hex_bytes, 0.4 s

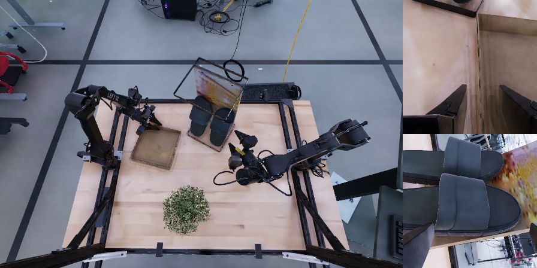R 128 738 309, -45 17 88, 20 -94 28, 79. L -235 908 453, 81 51 -29, -25 -15 -96, 25. Camera 931, -1 91 41, 100 1 0

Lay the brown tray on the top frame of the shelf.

8008008008008008000187DC7F981D800800800B34
